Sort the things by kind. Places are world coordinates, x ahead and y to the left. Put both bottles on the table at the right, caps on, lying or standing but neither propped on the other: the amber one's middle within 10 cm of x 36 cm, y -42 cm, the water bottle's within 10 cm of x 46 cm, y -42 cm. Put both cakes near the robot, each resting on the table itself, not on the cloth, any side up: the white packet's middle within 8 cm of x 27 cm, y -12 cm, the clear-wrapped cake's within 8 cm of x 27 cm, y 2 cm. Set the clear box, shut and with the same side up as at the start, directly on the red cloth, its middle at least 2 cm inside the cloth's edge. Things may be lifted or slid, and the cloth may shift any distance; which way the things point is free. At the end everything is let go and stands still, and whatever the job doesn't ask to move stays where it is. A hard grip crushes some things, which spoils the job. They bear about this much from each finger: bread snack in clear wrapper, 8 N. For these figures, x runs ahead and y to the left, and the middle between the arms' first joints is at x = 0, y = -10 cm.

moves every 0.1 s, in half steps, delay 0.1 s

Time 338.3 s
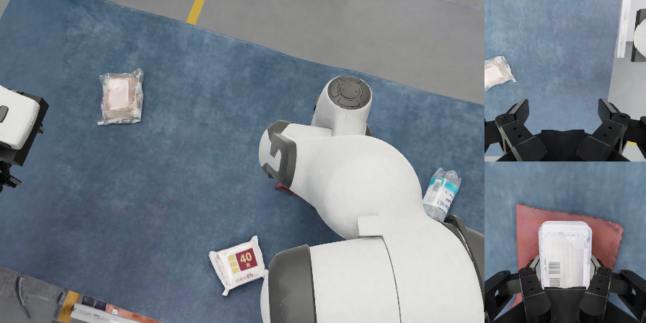C571 R544753333502600500596498473055e530610251 L412680311500600500474500404085e411598192

R495510489
R495508489
R495508489
R495508489
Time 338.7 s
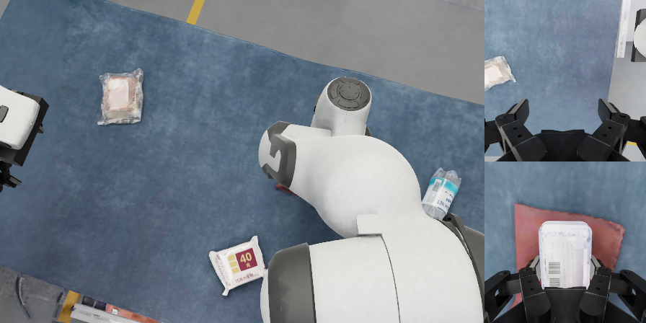C571 R544754333502600500596498473055e530610251 L412680311500600500474500404085e411598192

R497508488
R497508488499498502530
R497508488498500501530
R497508488498500501530
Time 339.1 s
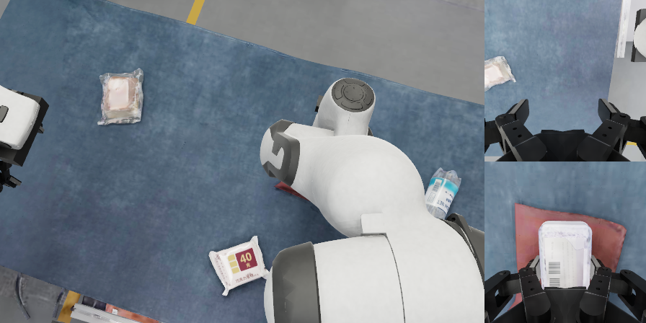C571 R543754333500600500596500473059e531610252 L412680311500600500474500404085e411598192

R497504490498500501522
R499500496500500500513
R501496502
R501494504
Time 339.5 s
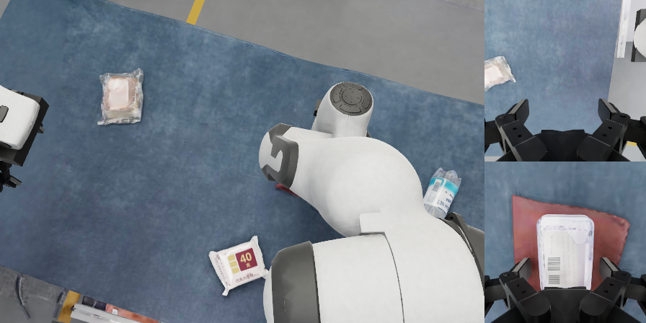C571 R543755331500600499596500474085e531610252 L412680311500600500474500404085e411598192

R501496502
R501496502
R501496502
R501496502
R501496502
R501496502
R501496502
R501496502
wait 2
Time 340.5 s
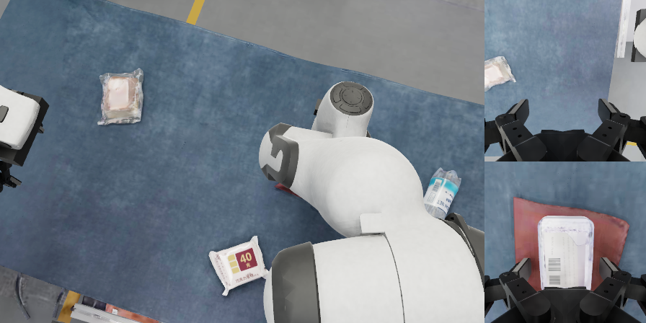C571 R543755332500600500596500474085e531610252 L412680311500600500474500404085e411598192

hold
R502472493 L498518521
R503446489 L497534542
R511430466 L495552562498502501500
R516424439 L492566573
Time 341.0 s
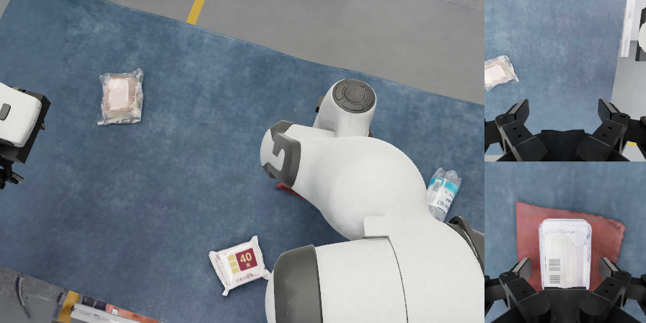C571 R543753333500600501596500473085e531609251 L413681313500600502474502404085e411597193

R522440410 L489572580494504500500
R525456391 L487570585494504500500
R526474380 L485564587494506500500
R528484378 L484562590496506499500
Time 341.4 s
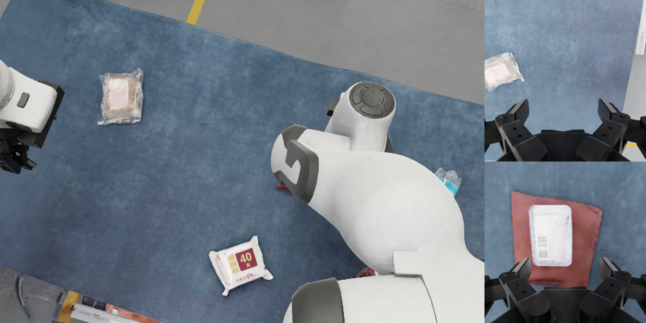C571 R548744325499600501596501472085e534602241 L413692323500600502474502404085e412592208

R528480384 L482562590496508499500
R527474389 L482564592496508501500
R524460395 L482564590496508501500
R520448401 L482566592496506501500
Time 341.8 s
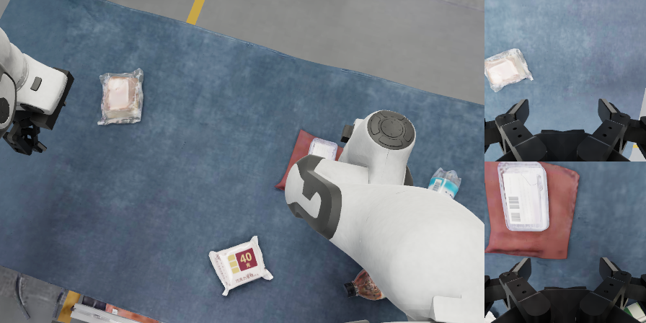C571 R553741310499600499596500473085e538596231 L412701334500600502472502404085e413589224

R516434410 L481566593496506501500
R511424416 L479568593496506501500
R507414421 L479568593496508501500
R508408427 L479570593496508501500
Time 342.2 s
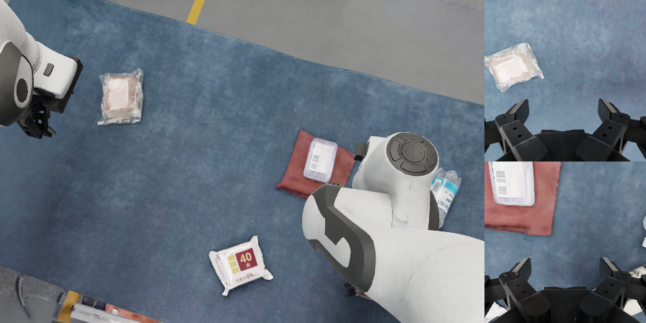C571 R557735300500600500597499475085e543591218 L411708344500600502472502404085e416589238

R511404430 L479570593496508501500
R514404434 L477570596496508501500
R514406434 L477570596496508501500
R514408434 L475572596498508501500
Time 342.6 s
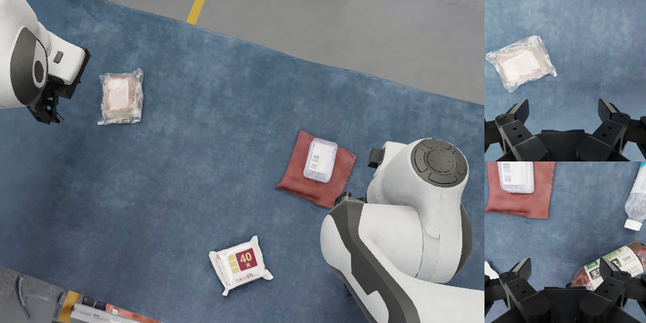C571 R559720292499600500597501475085e549589196 L411719356501600501470501405085e419593255

R515408435 L475572596499508502500
R515410435e497530364 L475572594499508502500
R512436449501504496500e492524398 L477556573499506502500
R514444453500504494500 L478552569498506501500
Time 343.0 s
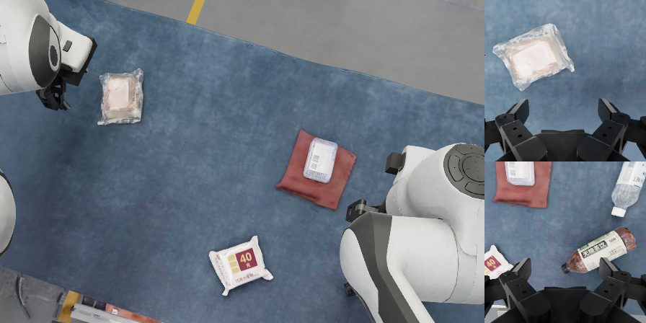C571 R560706285497600500597503475085e552592178 L410727367500600501469501405085e422599269

R514454454498502494500 L478546562498506501500
R515458456498502494500 L478542560498506499500
R514470467498500494500 L478534548498506499500
R514482475498500492500 L479532543498506499500
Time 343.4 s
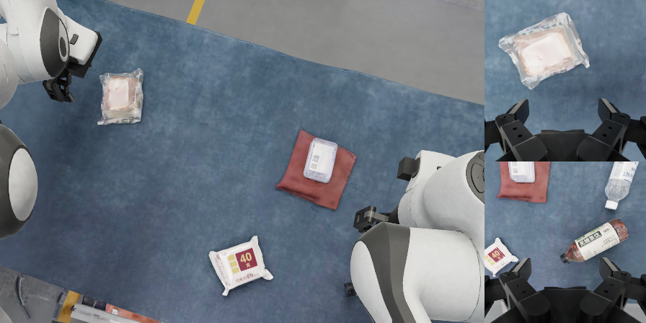C571 R561699280496600501596504474085e551595168 L409733374500600501468501405085e423604277

R512494482498500492500 L479530537498506499500
R512504484496500493500 L481526535498506499500
R511508487496500493500 L482524532498506499500
R513508486496500493500 L482522530498506499500
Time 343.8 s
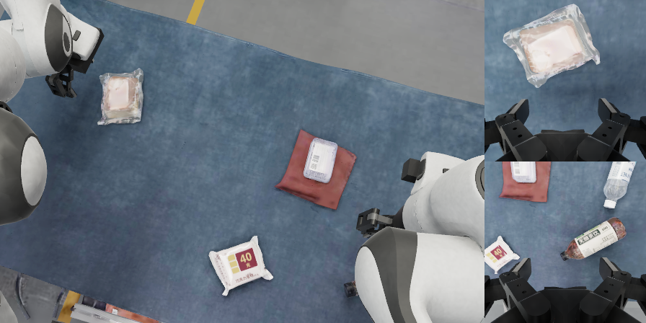C571 R561696279496600502596504474085e551596165 L409736378500600501468501405085e423607281

R509506489496500493500 L483522528498506499500
R506502492 L482522526498506499500
R503500497 L482522524498506499500
L483518519
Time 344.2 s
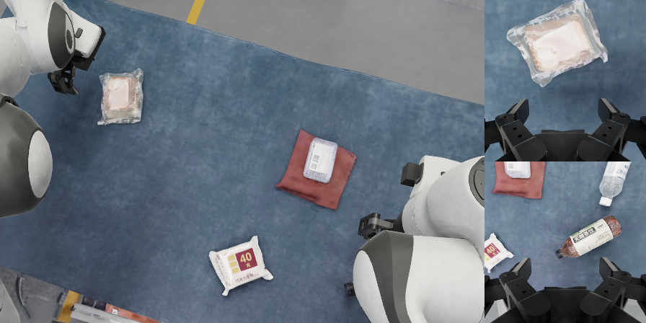C571 R563697278499600499597501475085e550596165 L409738381499600501467501406085e423610284

L482514516
L482510511
L482508509
L485506506
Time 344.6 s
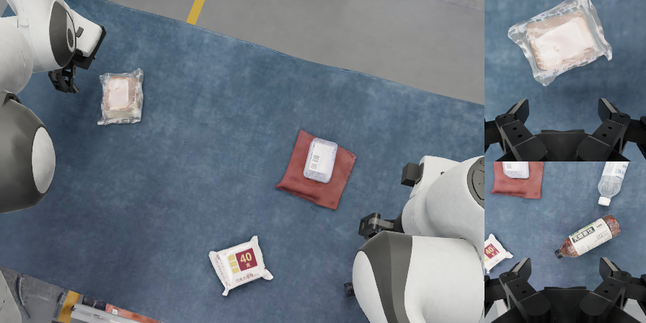C571 R563697277500600499597500474085e550596165 L408740383499600501466501406085e423611285

L490504503
hold
hold
L504498499
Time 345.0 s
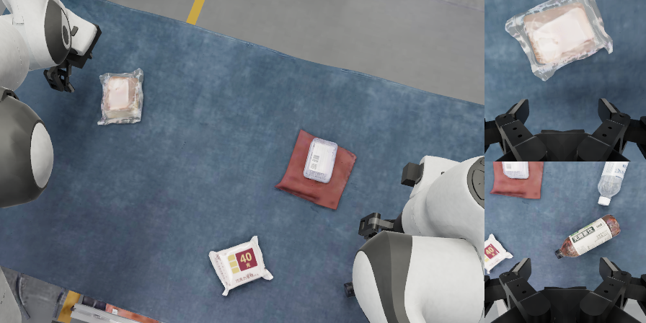C571 R563697277500600499596500474085e550596165 L406740383500600500465500406085e422612286

L503498497
hold
hold
hold
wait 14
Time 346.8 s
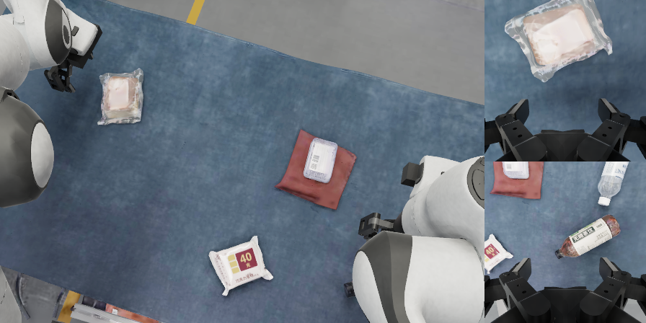C571 R563697278500600499597500474085e550596165 L406741383500600500465500406085e422612286

L503504512500516500467
L507510523500532500467
L508518535500548500470
L509524545500556500479
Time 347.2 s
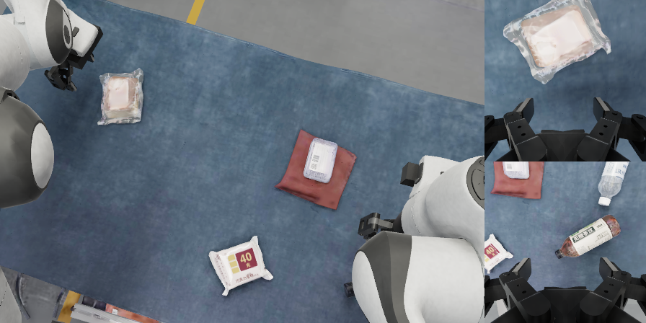C571 R563697278500600499597500474085e550596165 L407740383500600500458500409069e422613287

L507530554500560500488
L502534558501562502500
L498550559499550502500
L495564557499536502500
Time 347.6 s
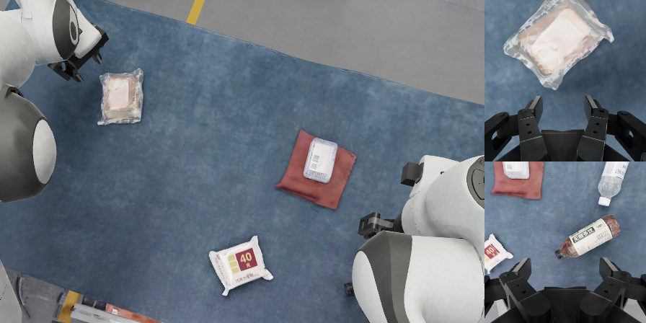C571 R563697278500600499597500474085e550596165 L410742387501600501438501422052e422615288

L495574547499522502500
L492582538498514501500
L504562515498510501500
L516540499501508502500
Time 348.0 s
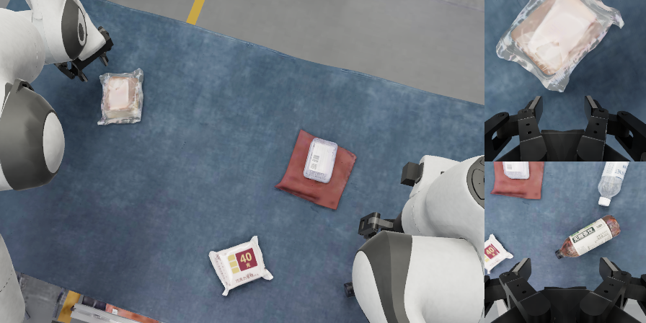C571 R563697278500600499597500474085e550596165 L411750391501600499428500430052e422621294

L534520480502508501500
L548510464504506501500
L558504448504512501500
L563500436503518503500
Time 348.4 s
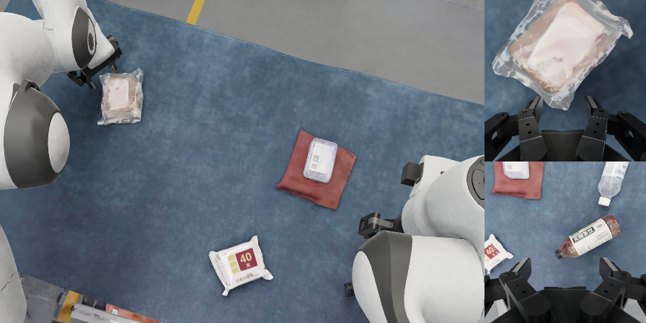C571 R563697278500600499597500474085e550596165 L416754388501600499427500432052e423621294

L564496432503520503500
L561494429503522503500
L558494427502520501500
L556494426502520501500
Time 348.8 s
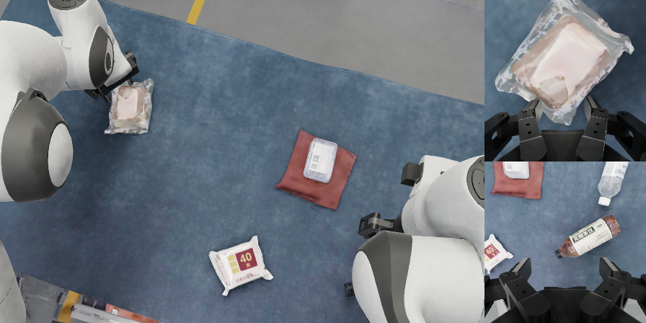C571 R563697278500600499597500474085e550596165 L426754378501600498421500438052e426616290

L552494425504520501500
L552494425504520501500
L551494423504520501500
L550494421504522501500
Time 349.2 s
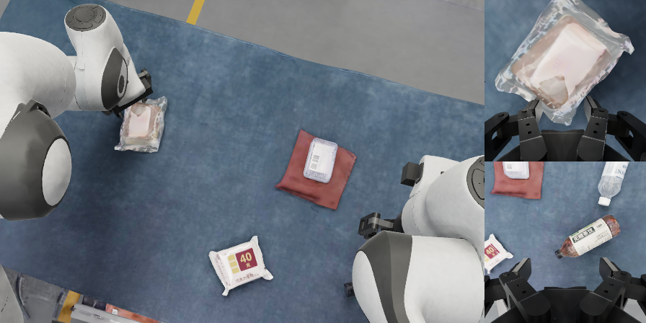C571 R563697278500600499597500474085e550596165 L434754368501600498417500444052e428611285

L549494422505522503500
L549492422504524501500
L549492422504524501500
L549492422504524501500
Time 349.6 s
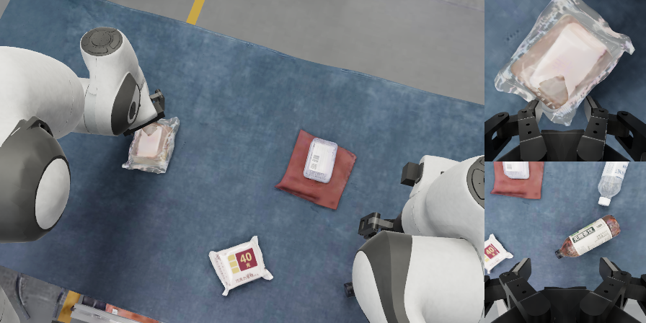C571 R563697278500600499597500474085e550596165 L442754356501600498412500452052e430607280

L545492423504526501500
L545492423504528501500
L542492422504530501500
L542492422504532501500
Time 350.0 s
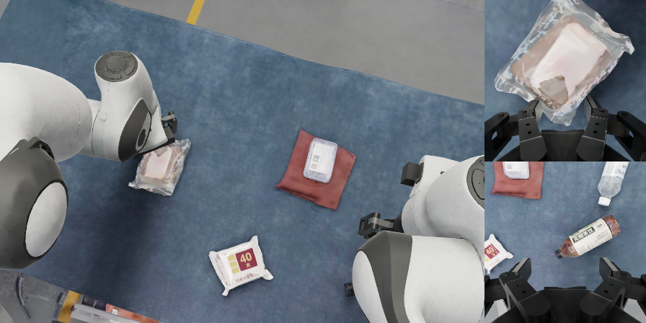C571 R563697278500600499597500474085e550596165 L449754343500600498408499461052e431603274

L540492420504532499500
L537492419506532498500
L535492417506532498500
L531490418506532498500
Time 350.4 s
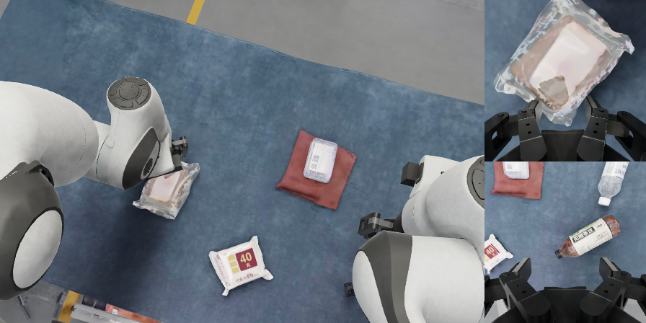C571 R563697278500600499597500474085e550596165 L454755331500600498404499473052e432600269

L529490417504530499500
L526490416504528499500
L524490416506524498500
L522490415506520498500
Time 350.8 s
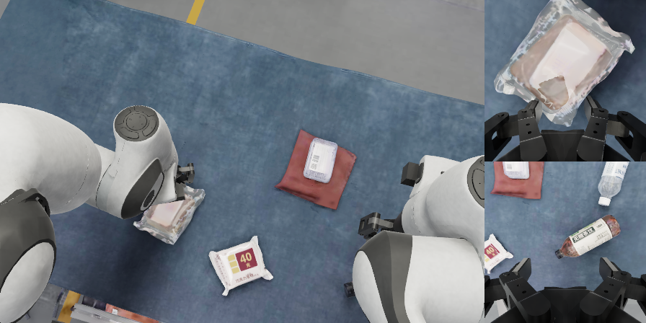C571 R563697278500600499597500474085e550596165 L458755317500600497401499484052e433598264

L517490420506514498500
L515488427506506498500
L512472461506504498500
L512456492506502498500
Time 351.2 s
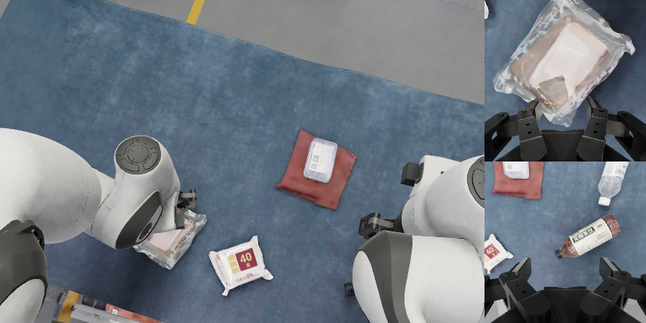C571 R563697278500600499597500474085e550596165 L459755305499600497401499489052e433595258

L512440513506502498533
L511432516504500499533
L508426512502502499530
L504426507502504499522
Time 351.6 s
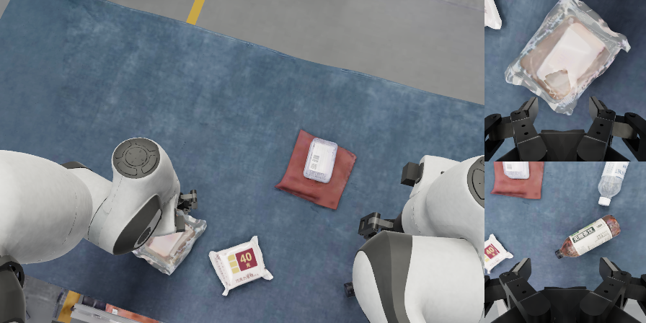C571 R563697278500600499597500474085e550596165 L460749304500600499401500489068e430592251

L504444505502504499513
L503462503502504499505
L502480501
L502490501
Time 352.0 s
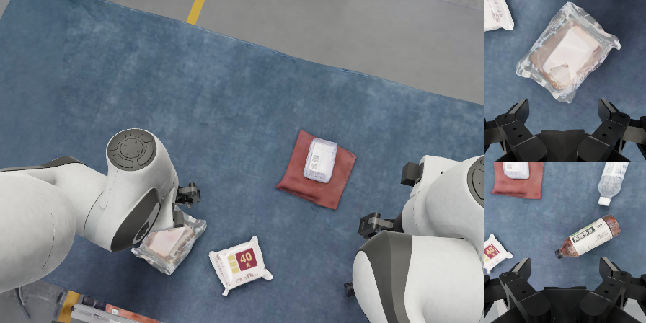C571 R563697278500600499597500474085e550596165 L460741305500600500401500488085e427590242

L503494503
L505494505
L504494505
L502494508
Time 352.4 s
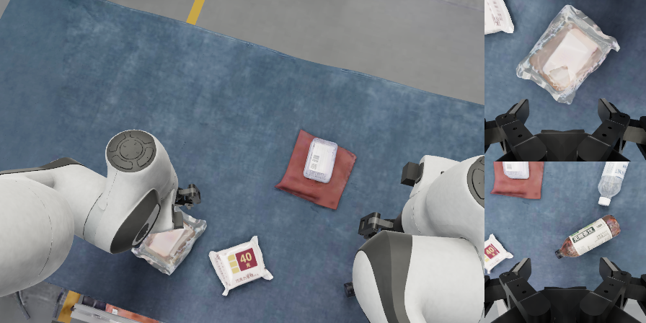C571 R563697278500600499597500474085e550596165 L460741304500600500401500489085e427590241

L502496508
L502498508
L502500506
hold
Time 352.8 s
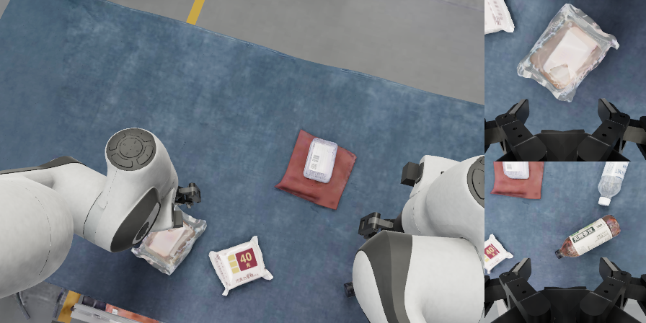C571 R563697278500600499597500474085e550596165 L460740305500600500400500490085e427590240

hold
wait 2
L492480502
L485456506
L478430510
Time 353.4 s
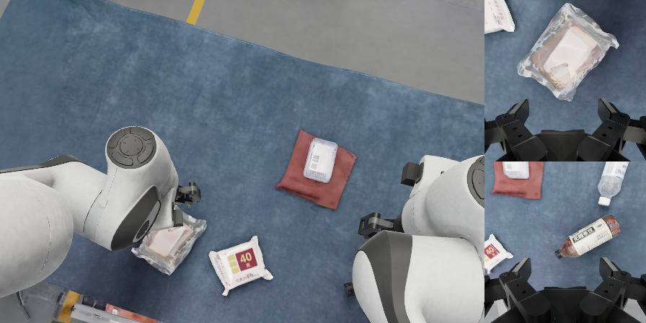C571 R563697278500600499597500474085e550596165 L460740305500600500400500490085e427590240

L471412514
L468402513
L465400510
L465402508
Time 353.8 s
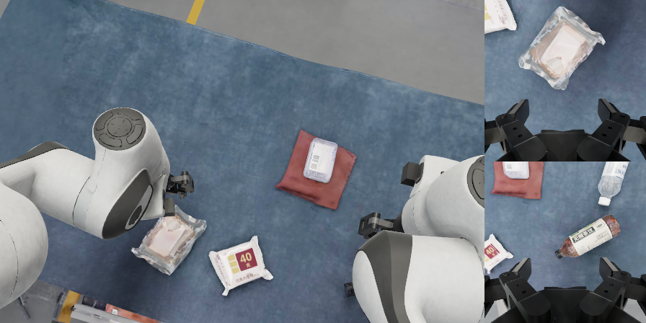C571 R563697278500600499597500474085e550596165 L457729308499600498400499490085e422589229

L467404507
L467406507
L467408509
L465410510
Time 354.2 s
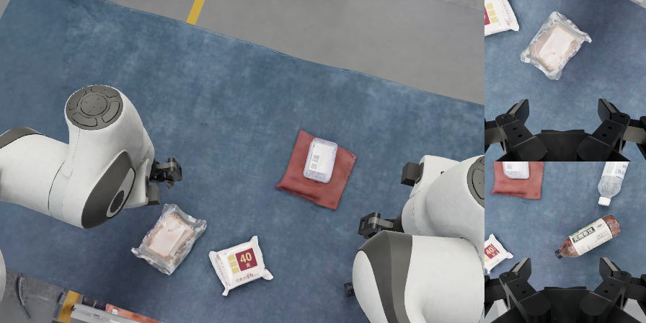C571 R563697278500600499597500474085e550596165 L453716309500600499401500490085e417590217

L463410510
L462412511
L460412513
L458414514
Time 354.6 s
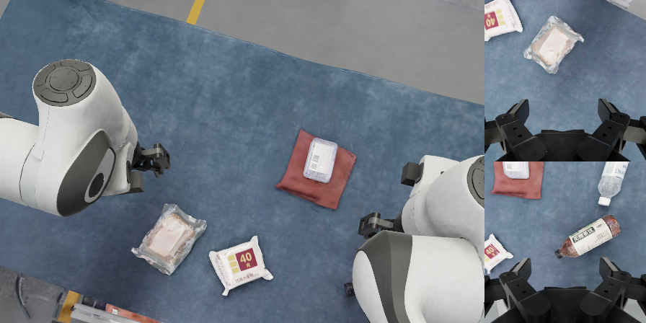C571 R563697278500600499597500474085e550596165 L450704310501600498401501490085e414591209

L458414514
L466440512
L475466507
L480488504
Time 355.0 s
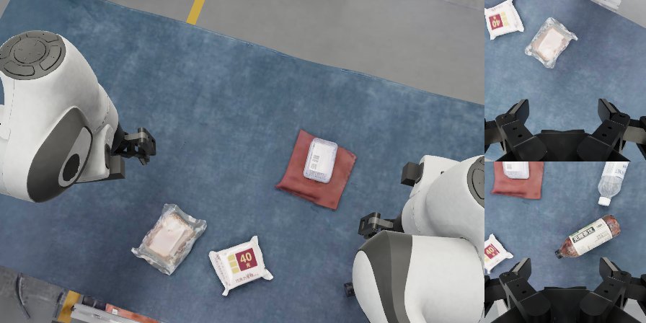C571 R563697278500600499597500474085e550596165 L446692312502600499401502490085e412593203

L484500502
L484502502
L485502504
L488502503
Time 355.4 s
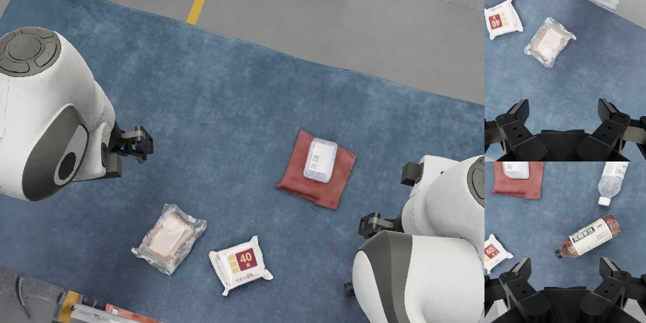C571 R563697278500600499597500474085e550596165 L445690312501600499400501490085e412594202

L492502502
hold
hold
L504502499
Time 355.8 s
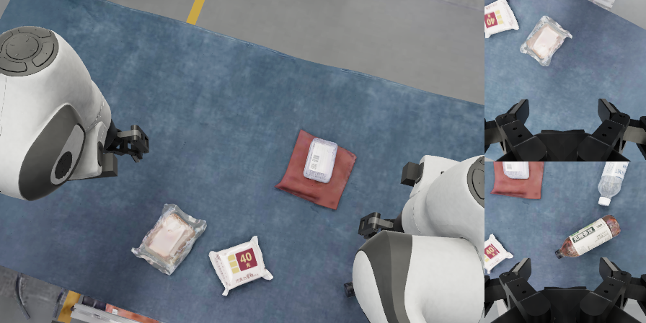C571 R563697278500600499597500474085e550596165 L443690313500600500400500490085e411594202

L506502498
L506502498
L504502499
L504502499
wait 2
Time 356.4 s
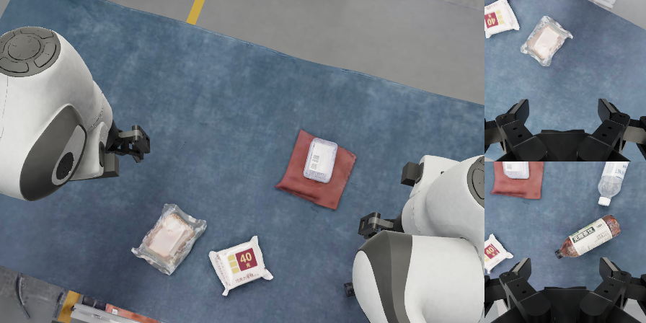C571 R563697278500600499597500474085e550596165 L444690313500600500400500490085e411594202

hold
hold
hold
hold
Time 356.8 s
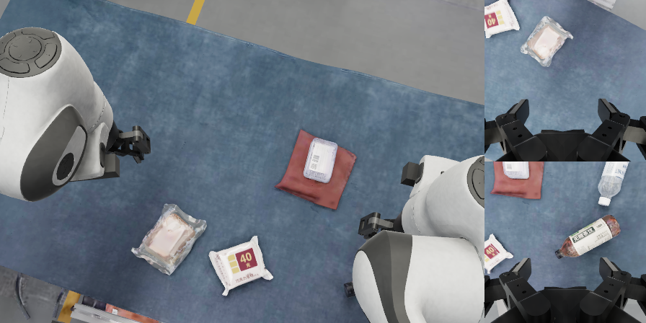C571 R563697278500600499597500474085e550596165 L444690312500600500401500490085e411594202

hold
hold
hold
hold
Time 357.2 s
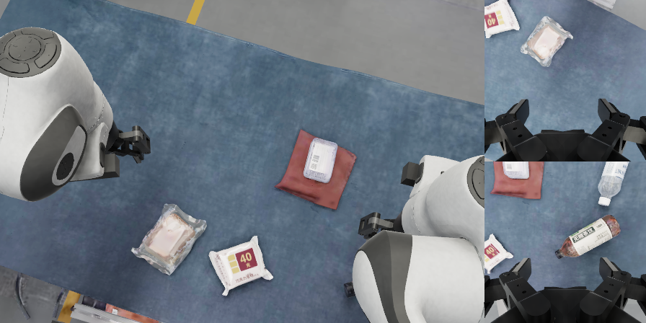C571 R563697278500600499597500474085e550596165 L444690312500600500401500490085e411594202

hold
hold
hold
hold
